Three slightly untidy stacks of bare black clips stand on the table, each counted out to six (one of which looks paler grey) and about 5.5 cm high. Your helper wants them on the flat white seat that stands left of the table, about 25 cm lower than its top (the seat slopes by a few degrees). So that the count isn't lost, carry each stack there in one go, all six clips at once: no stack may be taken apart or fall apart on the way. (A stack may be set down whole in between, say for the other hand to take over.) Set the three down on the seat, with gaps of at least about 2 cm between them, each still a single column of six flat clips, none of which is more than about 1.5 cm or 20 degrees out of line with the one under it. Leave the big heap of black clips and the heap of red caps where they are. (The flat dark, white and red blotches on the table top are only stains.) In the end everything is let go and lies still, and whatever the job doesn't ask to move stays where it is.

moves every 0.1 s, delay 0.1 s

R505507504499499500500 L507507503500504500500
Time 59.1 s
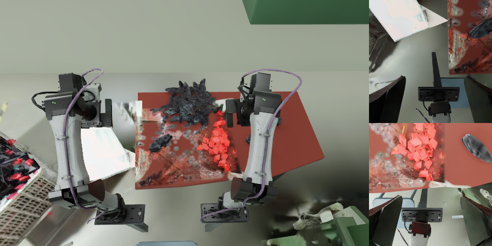C557 R555669359499589545600500503087 L419667356499588547600499503087

R511514509498499500500 L514513505500507500500
R517524514496498500500 L524521508499512501500
R521530518495497500500 L529522510501514501500
R521533521495495500500 L530520511503516502500
R521532522496494500500 L529519511504516502500
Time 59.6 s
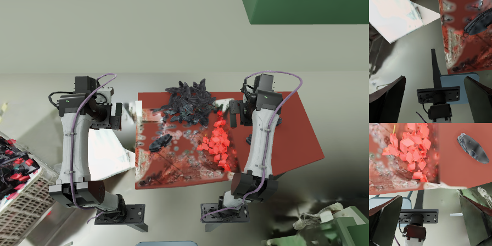C557 R563678364500592539600499503087 L429679359506591542599498488087

R521530522497494501500 L529518512505517502500
R521530522497494501500 L529519513505517502500
R521531522497494501500 L530519513504517501500
R520532521497494501500 L530519513504517501500
R521533520496494501500 L531521514503517501500
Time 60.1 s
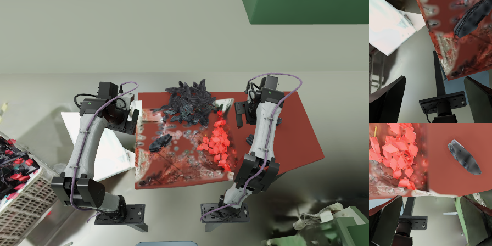C557 R572689371499594535600498507087 L440687363513591541595500470087

R521533520496494501500 L531525514502518500500
R521533520496494501500 L532528515501518500500
R521532520496494501500 L533530515500518500500
R521530520497495501500 L534530515500519500500
R522527521497495501500 L535529514500519500500
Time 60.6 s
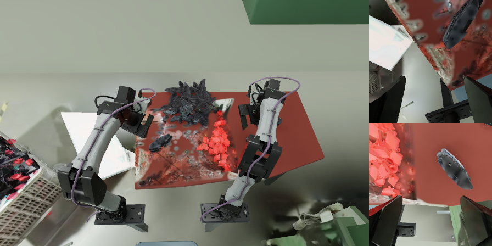C557 R582705378498597526599499513087 L453699368520591537586502449087

R523525523498495500500 L534530513500519499500
R524524523498495500500 L534530513500519499500
R524526521497495500500 L534531512499519499500
R523526519497496500500 L534529512499519499500
R517518513498497500500 L526522507499514499500
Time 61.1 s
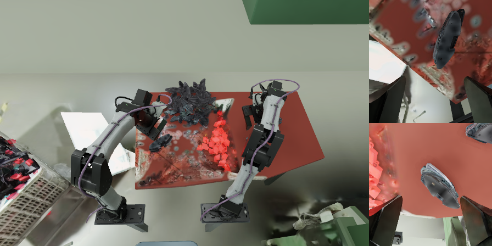C557 R590715386497597522599499517087 L464709372525591532575502434087

R513513509498497500500 L523519506499513499500
R511508507498497500500 L520516505500512499500
R511508507 L520517504499512499500
R510510503497499501500 L519515503499511499500
R506508499496499501500 L517513503499510499500
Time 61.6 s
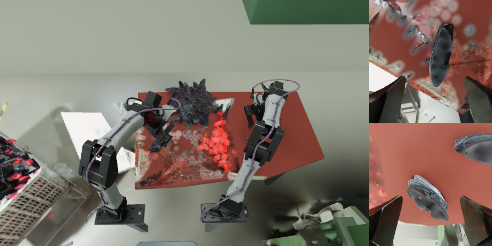C557 R594720390497598522598499520087 L470715374528592528567503426087

R504505498497499501500 L515510502499509498500
R502502496 L514509502499508498500
R502501496 L514507502499507498500
R501501496 L514507502499507499500
R501501496 L514507502499507499500
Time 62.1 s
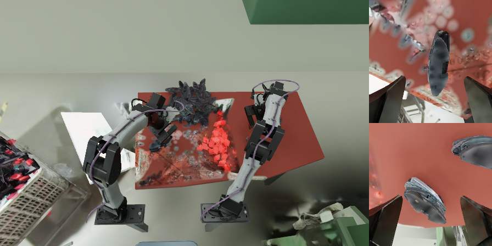C557 R595720391497598522598498521087 L473719375529592526562502422087

R501502497 L512504502499507498500
R500503495497501501500 L510500503500505498500
R499502494497501501500 L509498503500504498500
R499501496 L509497503501504498500
R499500497 L509497502500504498500
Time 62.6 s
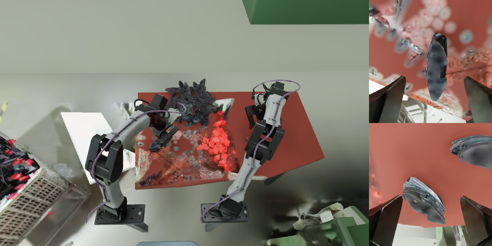C557 R595721390497598520598499521087 L474721375529592525561502420087

L508497502500504498500
L507498501500503498500
L503500499
L501500498
hold
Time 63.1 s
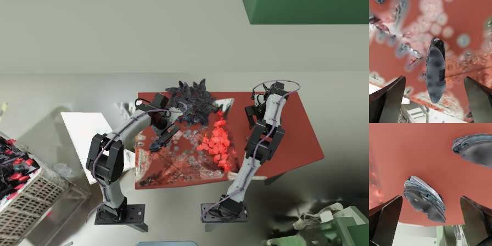C557 R595721390496598520598499521087 L476720376532592524558501419087

hold
hold
R498500495500493500500 L500509498498500503500
R497501490500485500500 L500517497496500505500
R495501485500479500500 L499528497494499507500
R495498483501475500500 L497534499494499510500
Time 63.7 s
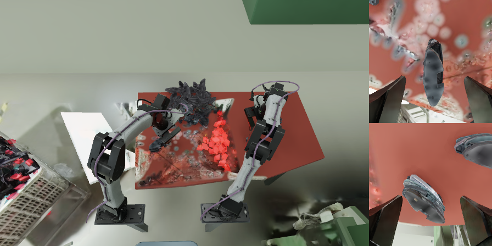C557 R595724387494599515596501529087 L478724375531593520556499417087

R494489486505472500500 L494535501495498511500
R494481489508471500500 L494535503496497512500
R493479491509471500500 L494528505498497511500
R493482492509471501500 L494522506499497509500
R492487491508470501500 L493515506501497506500
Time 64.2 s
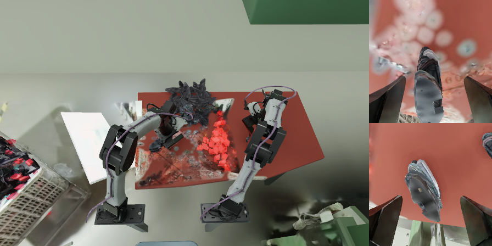C557 R594725380489599511582503557087 L478738373521597510555496417087

R492490491507470501500 L493512506502496505500
R492494492507475501500 L493507505502496504500
R492496495507479501500 L493506503502496504500
R494503499507486501500 L493505501501496504500
R496508503508491500500 L493504500501496504500
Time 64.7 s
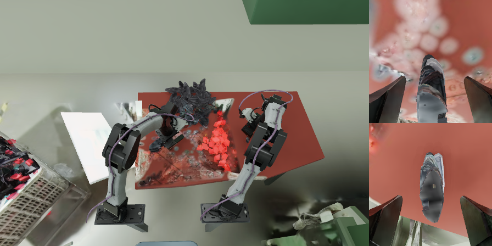C557 R592728374485599506564505576087 L478740375521597511555498417087

R497514506508494500500 L492505499500496504500
R497515508508496500500 L492505499500496504500
R498512510509497500500 L493504498500497504500
R498507510508498500500 L494504498499498503500
R498507509507498500500 L496504497
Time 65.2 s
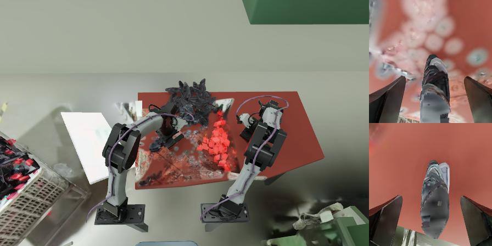C557 R592736374485599507562503579087 L477740376518597513557501418087

R498507509506498501500 L497504496
R497509506505498501500 L498503496
R496510505505498502500 L499502497
R495511503504498502500
R495510504504498502500
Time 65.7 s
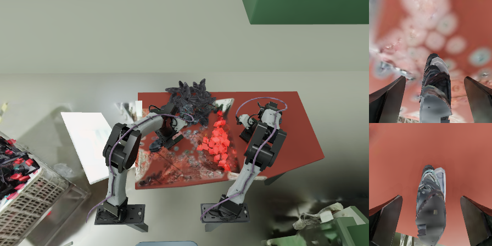C557 R592739375487599510561500579087 L476741375517598512558501418087

R495511504503499502500
R495511504503499502500
R495510503503499503500
R494509502502498503500
R494508502502499503500
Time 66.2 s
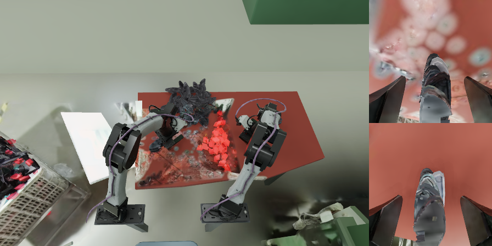C557 R593740376488599511561499579087 L476741375517598512558501418087

R494507502502499503500
R494507502502499503500
R494507501501498503500
R495505501501499503500
R496503502
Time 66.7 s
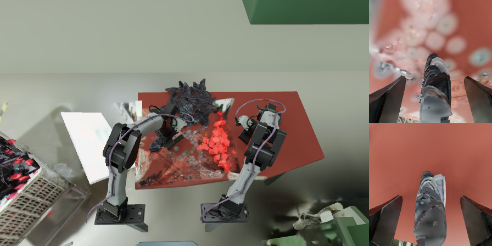C557 R592741376486598512561499579087 L476741375517598512558501418087

R497501501
hold
hold
hold
hold
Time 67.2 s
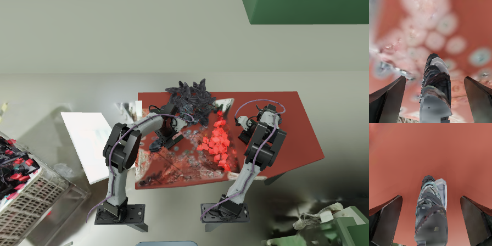C557 R591742376484598512561500579087 L476741375517598512558501418087

R502499499500499499485 L500499500501500500485
R504499498500500499485 L500499500501500500485
R504499498500500499460 L500499500500500500460
R503499498500500500460 L500499500500500500460
R503499498500500500460 L500499500500500500460
